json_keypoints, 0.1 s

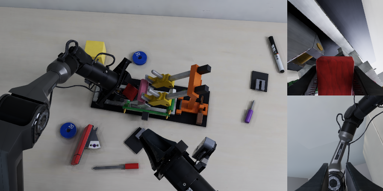R 192 -4 287, 67 75 3, -20 21 -96, 21. L 408 74 52, -2 -68 -74, 79 -46 41, 43. Camera -1 -14 951, 40 4 -91, 10 -99 0
{"right": {"points": [112.1, -93.9, 283.4, 196.2, -8.9, 306.3, 188.0, -0.1, 266.9]}, "left": {"points": [410.8, 155.0, 139.8, 433.0, 59.2, 64.3, 383.8, 88.3, 38.9]}}

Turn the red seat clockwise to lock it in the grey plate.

{"right": {"points": [112.1, -93.9, 283.4, 196.2, -8.9, 306.6, 188.0, -0.1, 266.8]}, "left": {"points": [409.4, 150.5, 147.2, 429.0, 56.8, 68.5, 385.5, 91.4, 40.9]}}
